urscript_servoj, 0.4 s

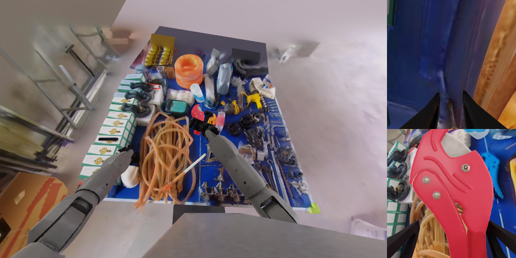R joints -10 -9 33 84 -64 -22 -30, 625 37 266, 70 35 -62, -6 -84 -54, 86. L joints 10 41 -35 -55 72 43 -18, 448 491 15, 10 8 -99, 27 -96 -5, 30. Torso joints -38. Base. Head 0 60. Camera 162 60 997, 50 0 -87, 0 -100 0
servoj([-0.1735, -0.1556, 0.5673, 1.4742, -1.1162, -0.3861, -0.5264]) # right
rq_move(12) # right
servoj([0.1673, 0.7070, -0.6164, -0.9646, 1.2507, 0.7523, -0.3172]) # left
rq_move(171) # left
set_torso([-0.038])
set_base([0.000, 0.000, 0.0000])
set_head([0.0004, 1.0552])

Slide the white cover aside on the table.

rq_move(129) # right
servoj([0.1598, 0.7045, -0.6043, -0.9669, 1.2607, 0.7523, -0.3354]) # left
set_base([0.000, 0.000, 0.0003])
